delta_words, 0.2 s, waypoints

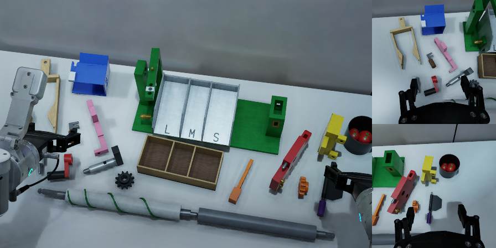R 294 857 387, 10 71 70, 99 0 -15, 71. L -240 856 466, 10 71 70, 99 0 -15, 71. Camera 1043, 0 87 49, 100 0 0

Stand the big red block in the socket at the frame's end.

R left 4 down 3 away 3 tipnear 2 ccw 6 tipright 4 close 40 L right 0
